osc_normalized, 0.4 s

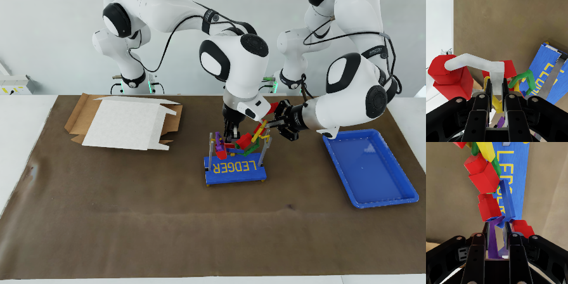R 545 29 204, 2 -11 -99, 100 9 1, 24. L 505 184 224, -46 -41 -79, 76 26 -59, 14. Camera 1041 -46 876, -58 3 -82, 2 100 2

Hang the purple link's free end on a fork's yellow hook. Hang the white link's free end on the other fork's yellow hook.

[-0.009, -0.062, 0.309, 0.000, 0.000, 0.000, 0.45, 0.000, 0.000, 0.000, 0.000, 0.000, 0.000, 1.00]
